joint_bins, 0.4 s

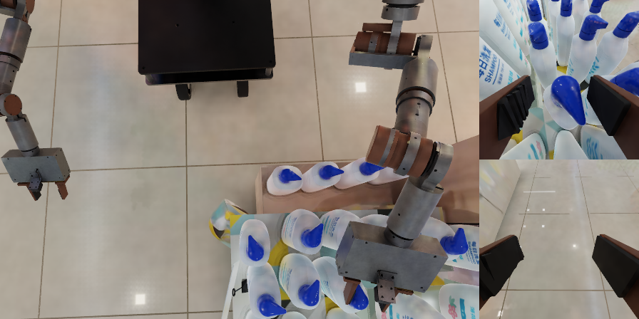R joints -101 78 114 -98 25 47 -11, 659 -473 -94, 72 -1 -69, -1 -100 0, 72. L joints -138 -83 109 -76 -9 70 -17, 917 300 245, 74 -20 -64, -25 -97 1, 55. Torso joints 271. Base. Camera 770 81 861, -19 1 -98, 6 100 0

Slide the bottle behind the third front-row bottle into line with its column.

128 128 128 128 128 128 128 255 128 127 128 136 129 121 129 198 128 128 128 128
